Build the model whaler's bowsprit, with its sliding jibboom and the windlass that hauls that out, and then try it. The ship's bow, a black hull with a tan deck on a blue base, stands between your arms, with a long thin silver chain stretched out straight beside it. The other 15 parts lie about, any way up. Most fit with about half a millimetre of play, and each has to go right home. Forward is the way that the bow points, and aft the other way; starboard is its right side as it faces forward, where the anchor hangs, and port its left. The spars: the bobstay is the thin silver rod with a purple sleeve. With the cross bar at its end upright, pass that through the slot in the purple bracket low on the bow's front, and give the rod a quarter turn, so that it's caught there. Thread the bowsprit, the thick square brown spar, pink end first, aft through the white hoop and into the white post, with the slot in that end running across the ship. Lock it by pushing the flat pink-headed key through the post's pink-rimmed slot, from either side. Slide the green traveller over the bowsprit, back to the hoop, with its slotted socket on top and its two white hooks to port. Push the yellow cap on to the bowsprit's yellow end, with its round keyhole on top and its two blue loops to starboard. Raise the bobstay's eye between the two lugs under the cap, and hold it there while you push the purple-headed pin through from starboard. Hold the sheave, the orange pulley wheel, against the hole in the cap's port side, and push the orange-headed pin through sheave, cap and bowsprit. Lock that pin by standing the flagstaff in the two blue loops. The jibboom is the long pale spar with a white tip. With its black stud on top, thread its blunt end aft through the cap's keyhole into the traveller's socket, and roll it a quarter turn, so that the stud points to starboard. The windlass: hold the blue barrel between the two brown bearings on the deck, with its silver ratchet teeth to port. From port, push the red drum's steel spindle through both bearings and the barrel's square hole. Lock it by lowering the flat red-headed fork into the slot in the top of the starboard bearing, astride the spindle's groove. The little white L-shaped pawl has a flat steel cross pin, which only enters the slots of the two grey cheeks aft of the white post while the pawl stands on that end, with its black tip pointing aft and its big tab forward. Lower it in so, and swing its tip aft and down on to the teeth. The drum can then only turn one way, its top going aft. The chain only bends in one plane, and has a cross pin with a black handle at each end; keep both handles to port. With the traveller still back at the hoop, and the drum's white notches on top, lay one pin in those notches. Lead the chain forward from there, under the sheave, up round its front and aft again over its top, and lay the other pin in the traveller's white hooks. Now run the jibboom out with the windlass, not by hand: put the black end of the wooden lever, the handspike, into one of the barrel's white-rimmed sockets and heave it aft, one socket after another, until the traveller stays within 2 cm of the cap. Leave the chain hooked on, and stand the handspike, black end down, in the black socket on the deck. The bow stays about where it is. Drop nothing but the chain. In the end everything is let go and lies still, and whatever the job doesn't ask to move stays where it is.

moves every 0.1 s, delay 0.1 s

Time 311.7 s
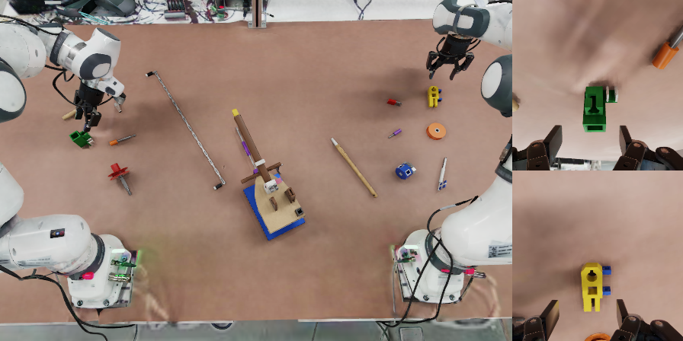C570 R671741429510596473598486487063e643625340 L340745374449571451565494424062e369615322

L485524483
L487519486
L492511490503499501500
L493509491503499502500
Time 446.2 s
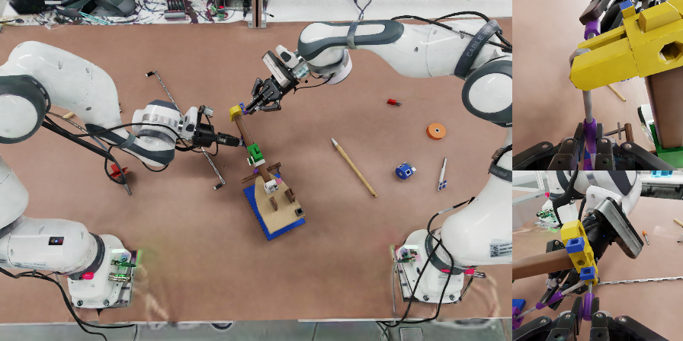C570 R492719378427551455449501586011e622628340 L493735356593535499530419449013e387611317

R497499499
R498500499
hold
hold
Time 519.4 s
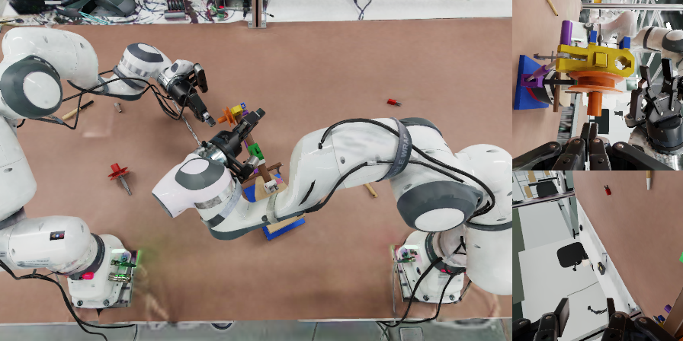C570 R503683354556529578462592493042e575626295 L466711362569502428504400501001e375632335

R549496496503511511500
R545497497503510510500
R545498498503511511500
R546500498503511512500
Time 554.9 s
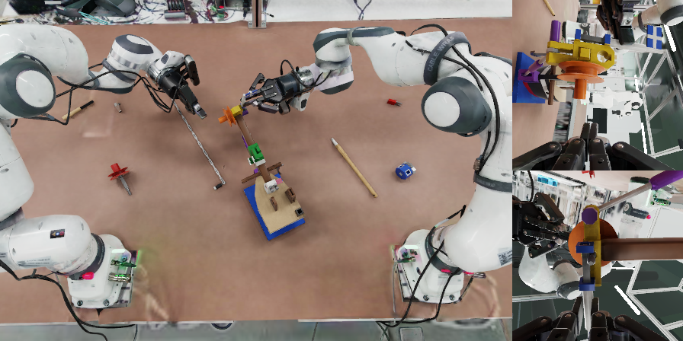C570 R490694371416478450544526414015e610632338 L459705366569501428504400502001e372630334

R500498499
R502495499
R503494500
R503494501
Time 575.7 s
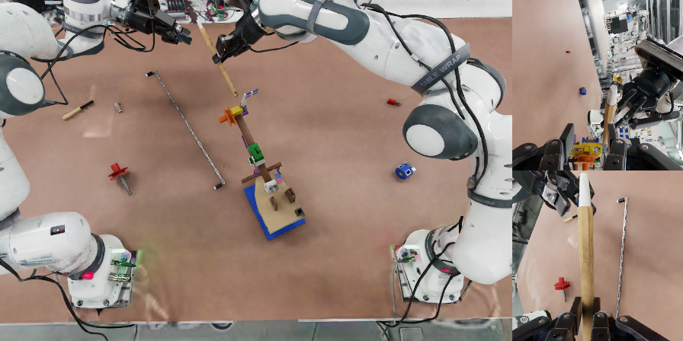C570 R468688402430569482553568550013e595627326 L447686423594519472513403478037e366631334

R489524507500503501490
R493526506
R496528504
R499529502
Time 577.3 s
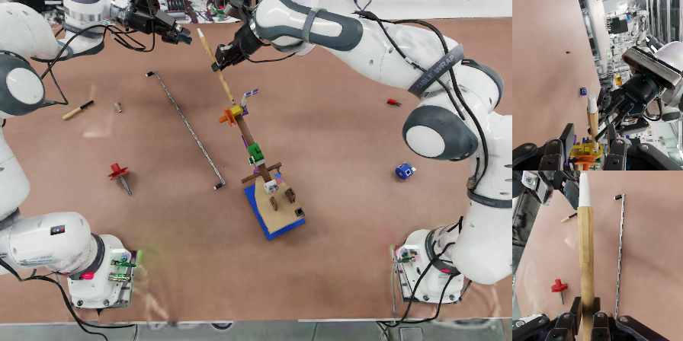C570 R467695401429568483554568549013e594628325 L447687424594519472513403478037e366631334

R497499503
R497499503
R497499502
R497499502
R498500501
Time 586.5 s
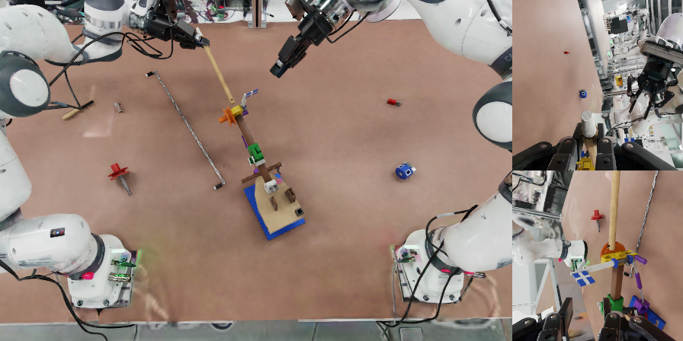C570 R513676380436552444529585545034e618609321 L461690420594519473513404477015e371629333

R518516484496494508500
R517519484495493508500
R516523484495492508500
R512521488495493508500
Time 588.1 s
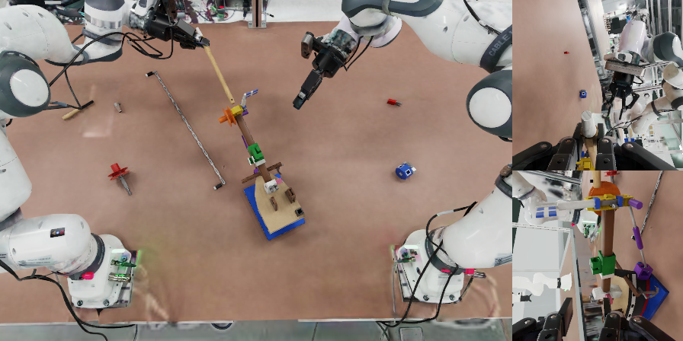C570 R529695368443536426513593535034e621614328 L461690420594519473512404477015e371629333

R500502503501498503500
R500501503501498503500
R500501504501499503500
R500501504501499503500
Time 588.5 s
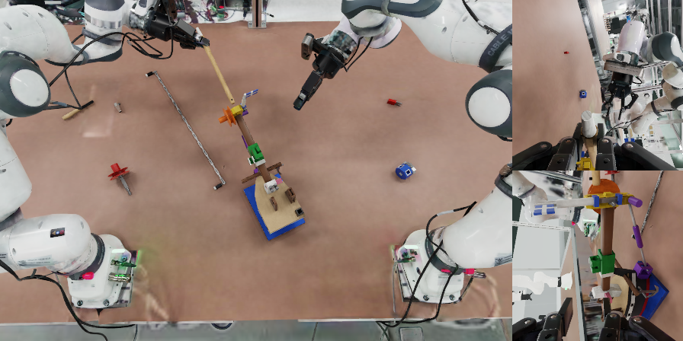C570 R529696368444536426512593535034e621614328 L461690420594519473512404477015e371629333

R499501504501499503500
R499502503
R498501503
R498501503
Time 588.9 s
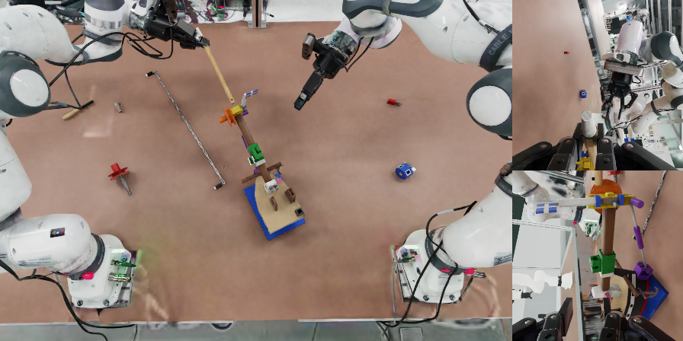C570 R529696368443535425510593536034e622615329 L461690420594519473512404477015e371629333

R498500503
R498499502
hold
hold
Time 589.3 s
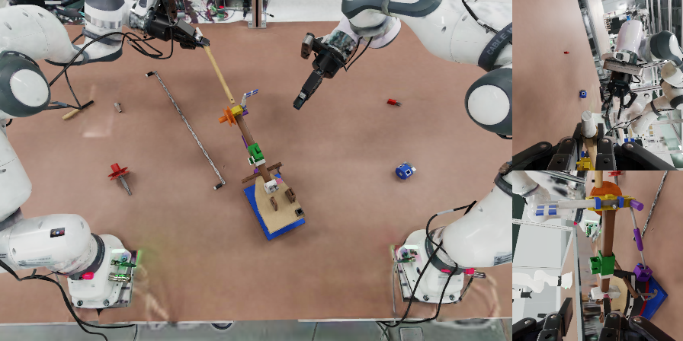C570 R529696369443535425509593536034e621615330 L461690420594519473512404477015e371629333

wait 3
L501500498
L502500496
L504500494499500501490
L504501493
L504502491
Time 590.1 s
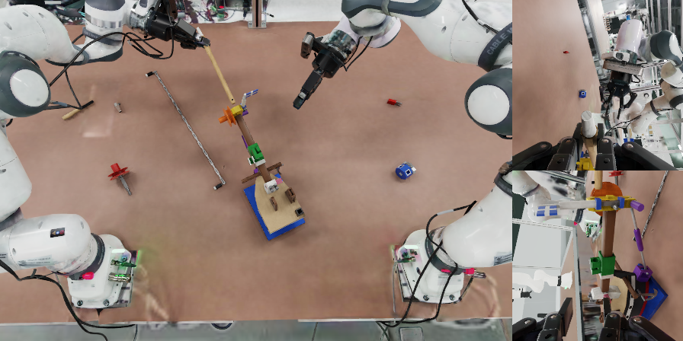C570 R529696369443535425509593536034e621615330 L462689419594519472512403477015e371629333

L504502490
L503502491
L501502493
L500501494
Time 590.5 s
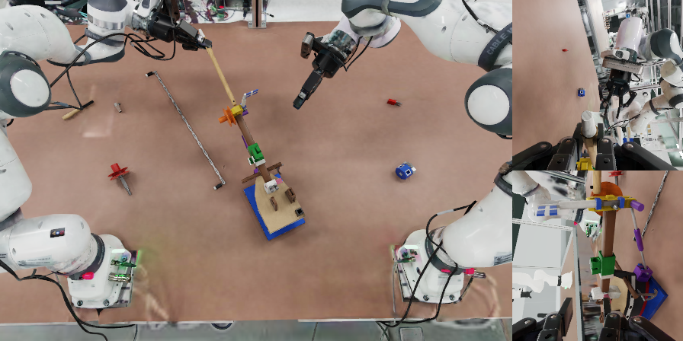C570 R529696369443535425509593536034e621615330 L463690418594518471512403478015e371629333

L499501495
L499501495
L499501495
L499500495
L499498496
L499497497
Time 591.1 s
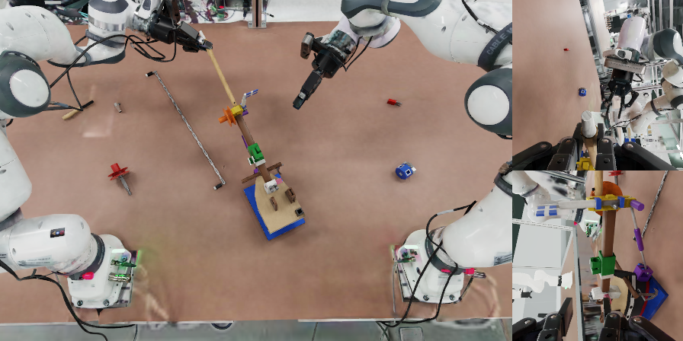C570 R529696369443535425509593536034e621615330 L463691418594519472513403479015e371628333

L498497498
L498498499
L498500500
L497501501
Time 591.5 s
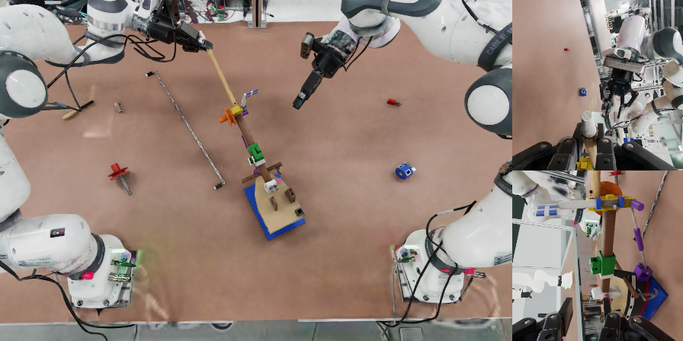C570 R529696369443535425509593536034e621615330 L464690417594520472514403478015e371626332

L498501502
L499501502
hold
hold
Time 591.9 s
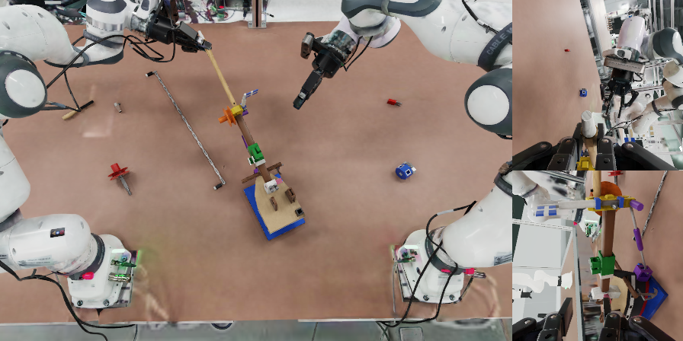C570 R529696369443535425509593536034e621615330 L463690417594520473514403478015e371626332

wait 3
L502500499
L502501497
L503501495
L504502494
L505502492
L505502491
L506501491
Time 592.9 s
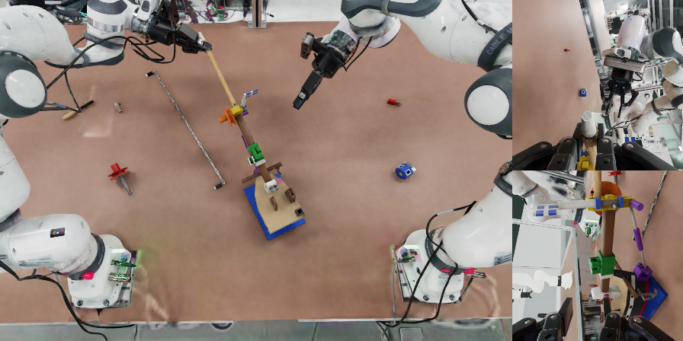C570 R529696369443535425509593536034e621615330 L463691416594519473513403478015e371626332

L505501491
L505500492
L504500493
L503499494
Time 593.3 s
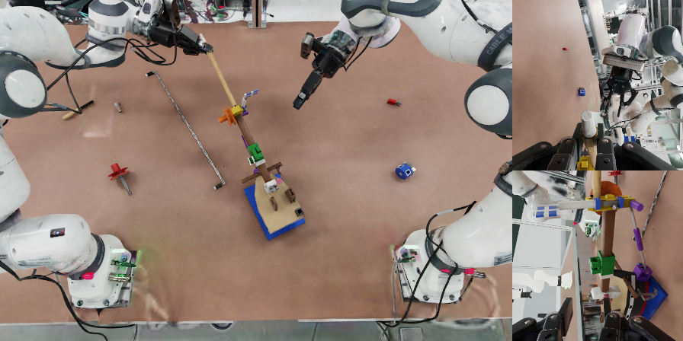C570 R529696369443535425509593536034e621615330 L464691415594518472512403478015e371626331

L503499495
L503499496
L502500498
hold
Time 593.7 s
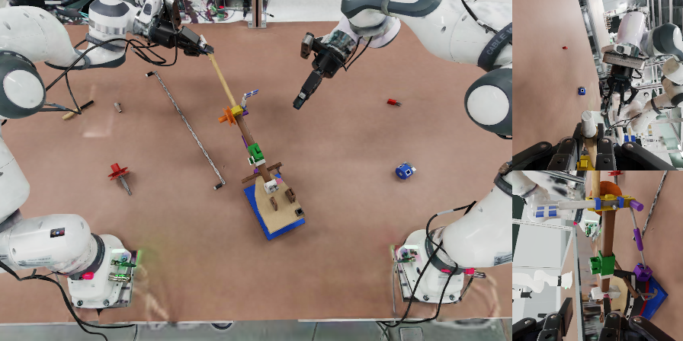C570 R529696369443535425509593536034e621615330 L465691414594519472513403478015e371625331

hold
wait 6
L502501497
L504503492
L506504488
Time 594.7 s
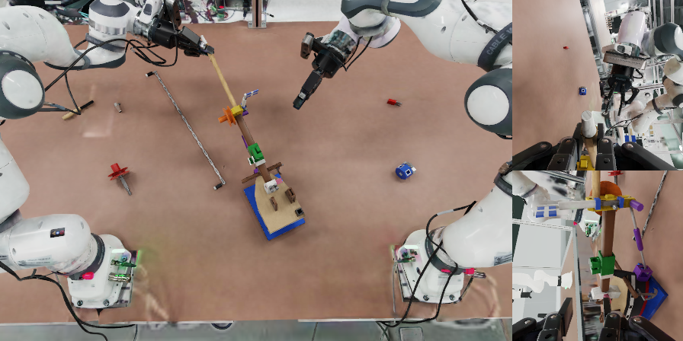C570 R529696369443535425509593536034e621615330 L465691413594519472513403478015e372624330

L507504485
L507504483
L507503482
L507503481
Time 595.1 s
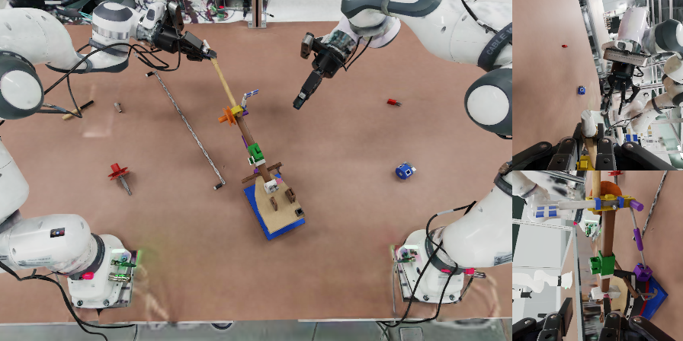C570 R529696369443535425509593536034e621615330 L467693410594518472512403478015e372623330

L507502481
L506502482
L505501484
L504501486
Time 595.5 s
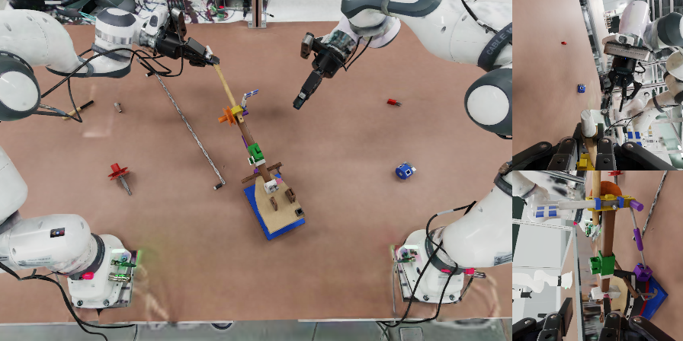C570 R529696369443535425509593536034e621615330 L469694406594518472513403478015e373621328

L504501487
L504500488
L504500488
L504500490
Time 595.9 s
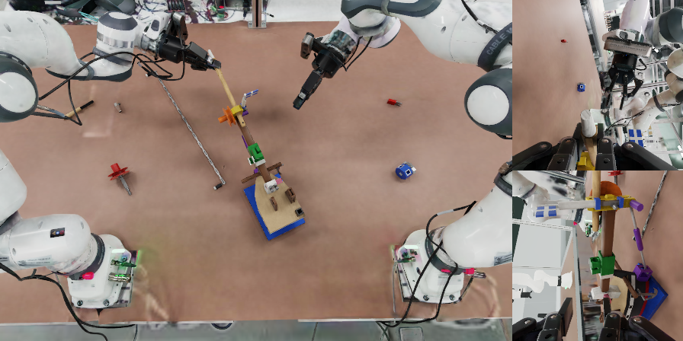C570 R529696369443535425509593536034e621615330 L471695403594518473513403478015e373619327

L503499492
L501499495
L501498496
L501498497
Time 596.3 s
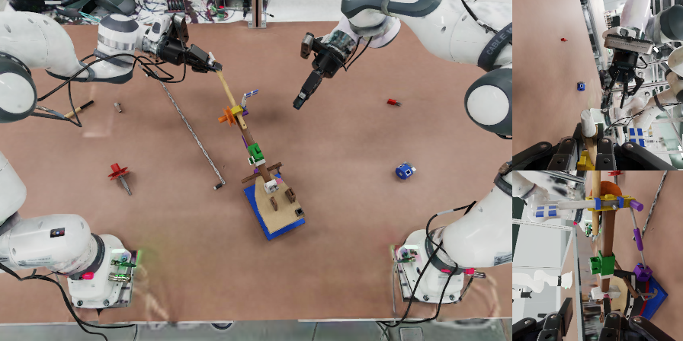C570 R529696369443535425509593536034e621615329 L471695401594519473513403478015e373619326

L501498497
L501498497
L500498498
hold
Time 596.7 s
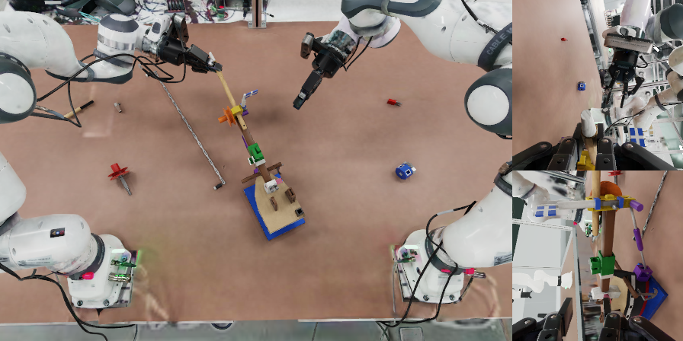C570 R529696369443535425509593536034e621615329 L471695401594519473513403478015e373618325

hold
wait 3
L503502494
L506503488
L508505483
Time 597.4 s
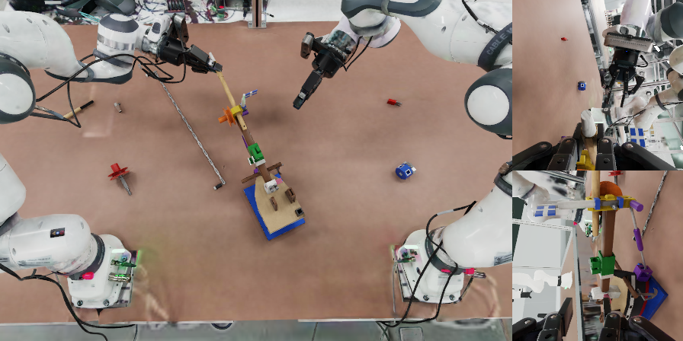C570 R529696369443535425509593536034e621615329 L472695400594519472513403478015e374617325

L509505480
L509505479501499499490
L508504481
L506503486
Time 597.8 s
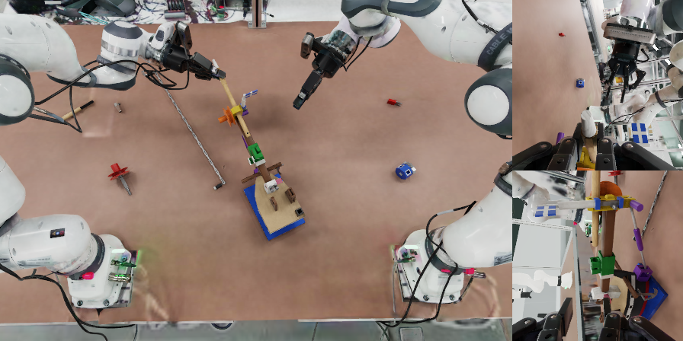C570 R529696369443535425509593536034e621615329 L475697394594518472512403478015e374616323

L505502488
L504501491
L504501491
L505501491
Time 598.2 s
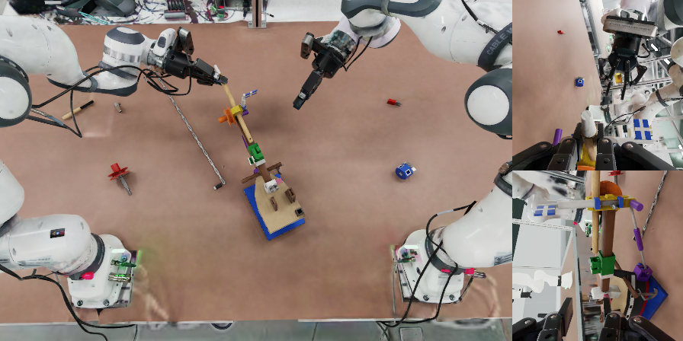C570 R529696369443535425509593536034e621615329 L476698391594518473512403478015e375614322

L504501493
L504501493
L504501493
L504501495
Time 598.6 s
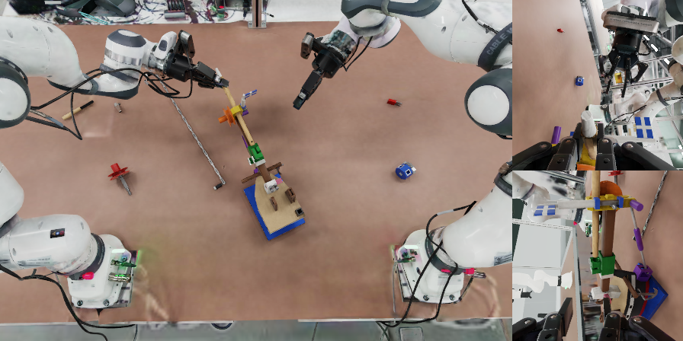C570 R529696369443535425509593536034e621615329 L477698388595518473512403478015e375613321

L503500496
L502500498
hold
hold
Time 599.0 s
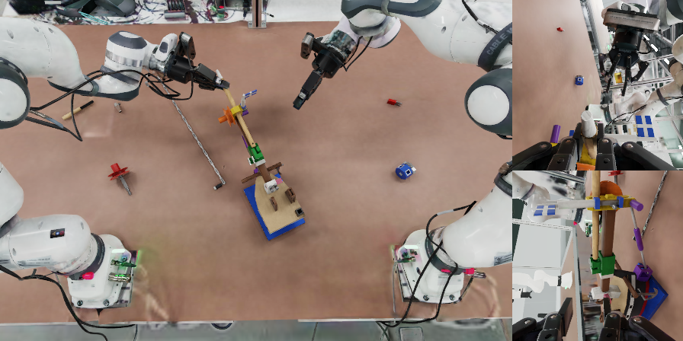C570 R529696369443535425509593536034e621615329 L478699387595518473512403478015e375613321

hold
hold
hold
hold
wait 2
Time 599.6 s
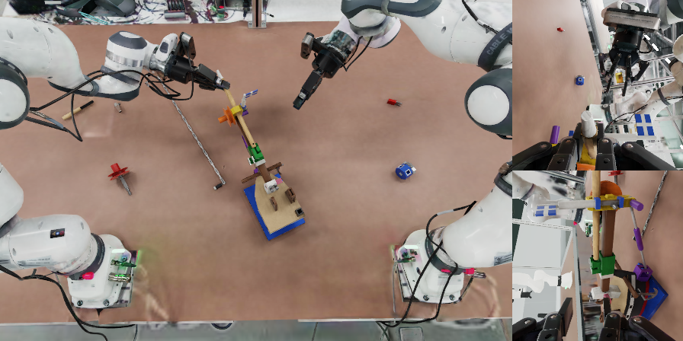C570 R529696369443535425509593536034e621615329 L478699387594519473512403477015e376613320

hold
L501500499
L502500497
L503500496
L503501495
L503501494
L503501494
L503501494500501501490
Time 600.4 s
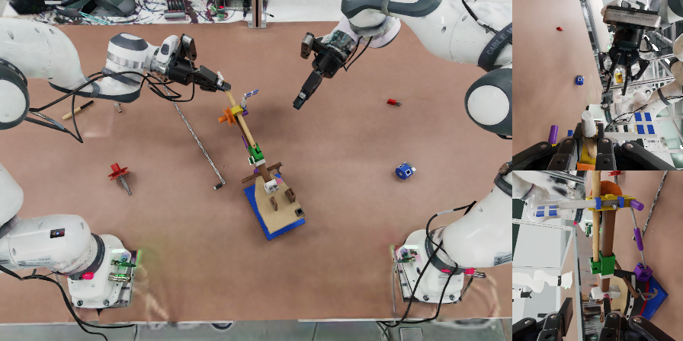C570 R529696369443535425509593536034e621615329 L479699386595518473512403477015e376613320

L503501494
L502500496
L501500497
hold
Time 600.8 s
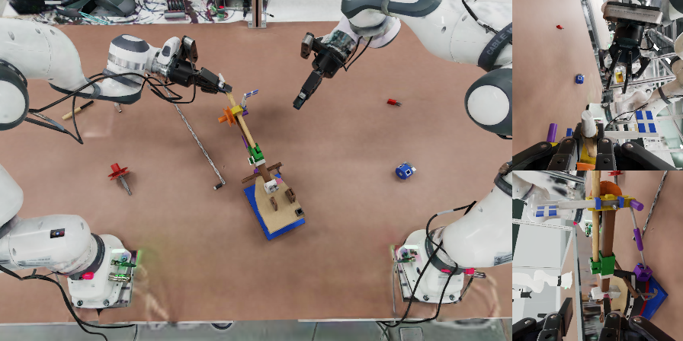C570 R529696369443535425509593536034e621615329 L480699384594519473513403477015e376612320

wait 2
L502501497
L503501495
L503502493
L504502492
L504502492
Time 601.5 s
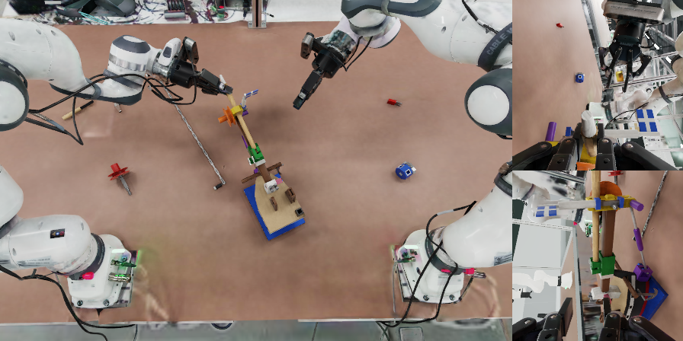C570 R529696369443535425509593536034e621615329 L480700383594519472513403477015e376612319

L504502493
L503502493499499500490
L503502493
L502501495
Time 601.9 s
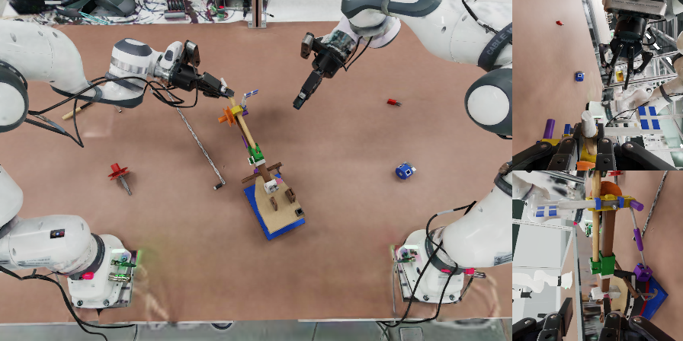C570 R529696369443535425509593536034e621615329 L481701381594519472513403478015e377611319

L502500497
L502500497
L502500497
L502500497
L502500497
L502500497
L502500497
L502500497
L502500497
L502500497
L502501497
L501501497
L501501497498500503490
L501501497497499506490
L501501497495498509490
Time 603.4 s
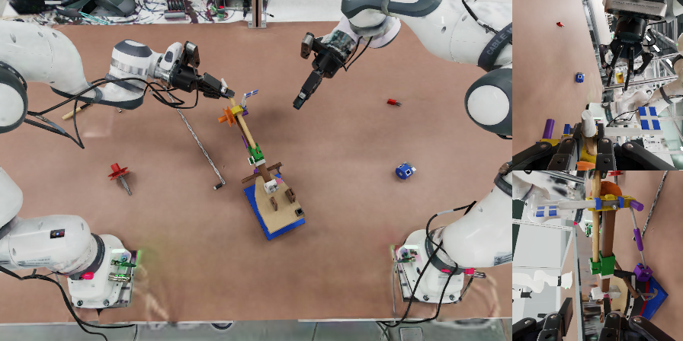C570 R529696369443535425509593536034e621615329 L482701381594520474514403479015e377610317

L501502497494498511490
L500502496494498512490
L500502496494498513490
L499502496493498513490
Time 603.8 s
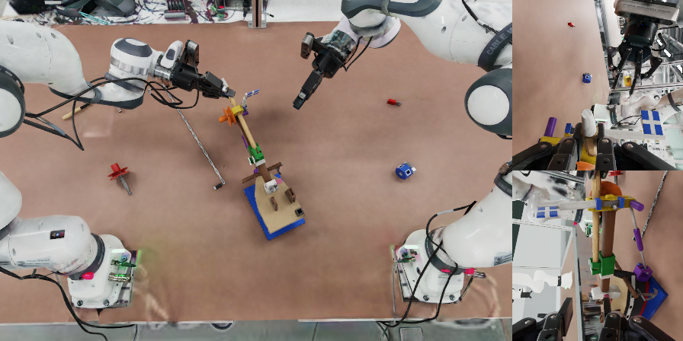C570 R529696369443535425509593536034e621615329 L482701381594526476522404483015e378608315

L499502496493499513490
L498502495493499513490
L499502496493499513490
L498502495493499512490
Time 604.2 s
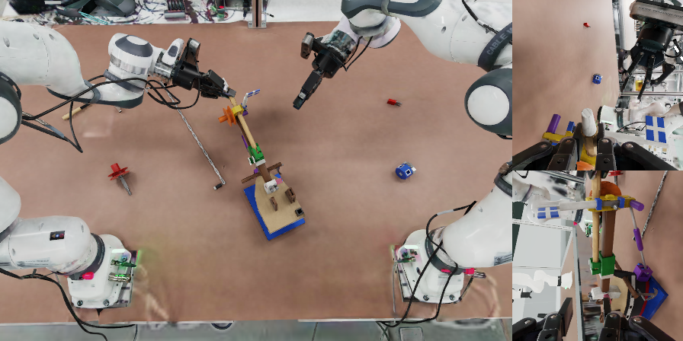C570 R529696369443535425509593536034e621615329 L482701381591534478533406489015e380606311

L498502495493499512490
L498502495492499512490
L499502496492499513490
L499502496492499513490
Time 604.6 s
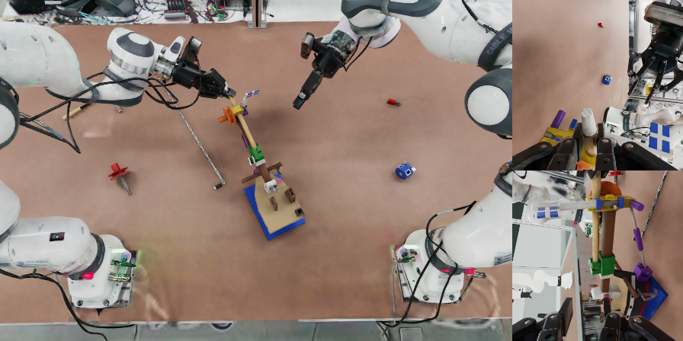C570 R529696369443535425509593536034e621615329 L482701381588543479543410495015e382603308

L499501496492499513490
L499501496492499513490
L499501496492499512490
L499501496492500512490
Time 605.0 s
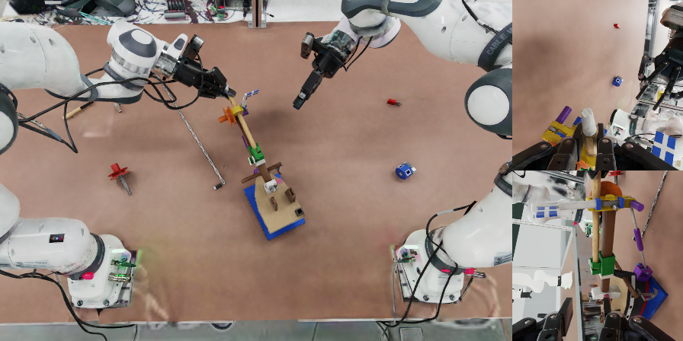C570 R529696369443535425509593536034e621615329 L482701381584550480552414501015e383602306

L499502496492500512490
L499501496492500512490
L499501496491499512490
L499501496491499512490
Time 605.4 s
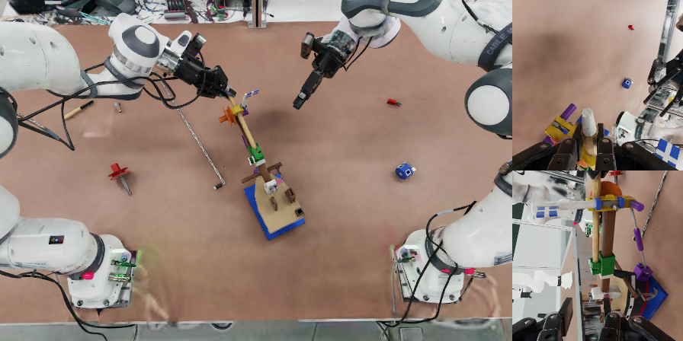C570 R529696369443535425509593536034e621615329 L481702381579557479560420507015e384601304

L499501496491499512490
L499501496491499512490
L499501497491499512490
L499501497491499512490
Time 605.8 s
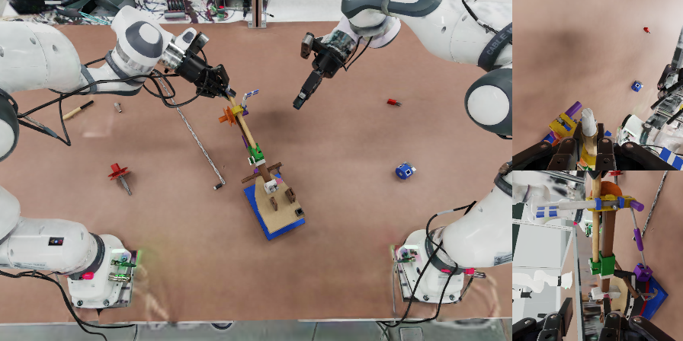C570 R529696369443535425509593536034e621615329 L481702381574564478567427513015e385601303

L499501497491499512490
L500501497493499509490
L500500497494500507490
L499501497495501504490
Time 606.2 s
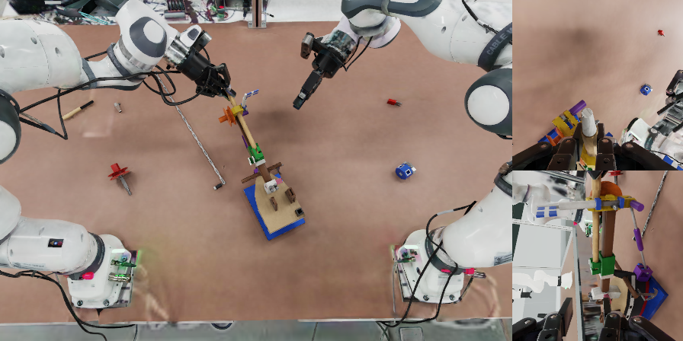C570 R529696369443535425509593536034e621615329 L481702381569569477573433517015e386601303

L500501497495501504490
L500501497495501503490
L500501497495501503490
L500501497495501503490
L500501497495501503490
L500501497495501503490
L500501497495501503490
L500501497495501503490
L500501497495501503490
L500501497495501503490
L499501497494500506490
L499501497493499509490
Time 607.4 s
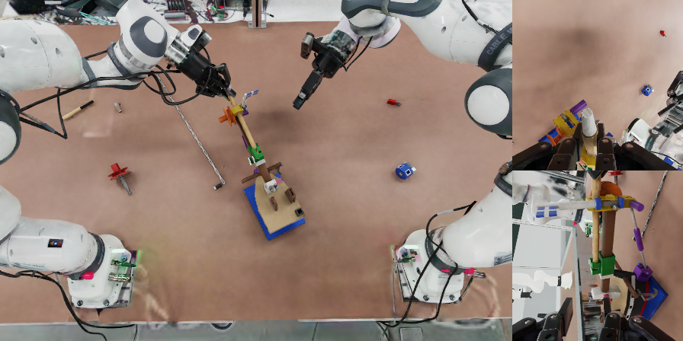C570 R529696369443535425509593536034e621615329 L481702381568570477573435518015e386601303

L499501497492499511490
L499501497491499512490
L499501497490498512490
L499501497490498512490
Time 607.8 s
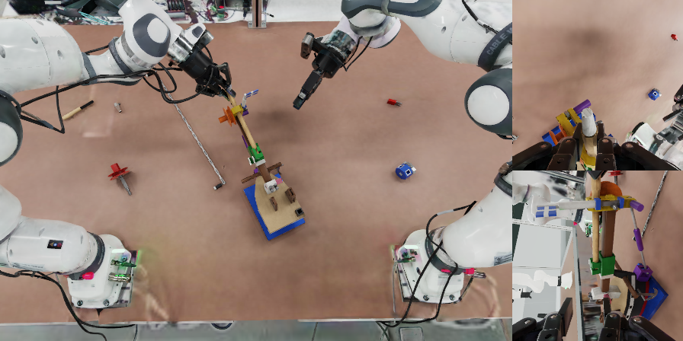C570 R529696369443535425509593536034e621615329 L481702381563574476578441523015e387601303

L499501497490498512490
L500502497490498512490
L500502498489499512490
L501503498489499512490
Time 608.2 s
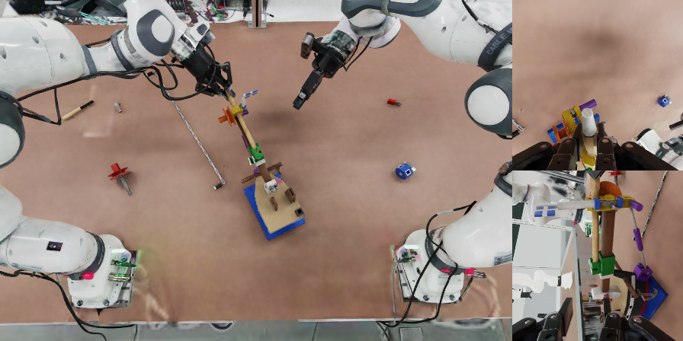C570 R529696369443535425509593536034e621615329 L480702381556579475582450528015e388601303

L501503499489499512490
L501504499489498512490
L501504499488498513490
L501504499488498513490
